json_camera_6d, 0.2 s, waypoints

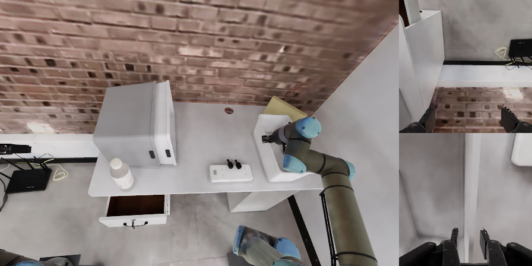R 350 40 921, -10 19 98, -99 3 -10, 33. L -645 59 630, -16 12 98, -99 0 -16, 88. Camera 850, 13 -59 -80
{"right": {"position": [0.350, 0.040, 0.921], "rotation": [0.045, 0.981, -0.188, -0.994, 0.026, -0.103], "gripper": 0.033}, "left": {"position": [-0.645, 0.059, 0.630], "rotation": [0.023, 0.993, -0.119, -0.988, 0.004, -0.157], "gripper": 0.088}}

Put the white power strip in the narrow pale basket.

{"right": {"position": [0.350, 0.038, 0.918], "rotation": [0.045, 0.981, -0.187, -0.994, 0.025, -0.106], "gripper": 0.074}, "left": {"position": [-0.645, 0.059, 0.630], "rotation": [0.023, 0.993, -0.119, -0.988, 0.004, -0.157], "gripper": 0.088}}
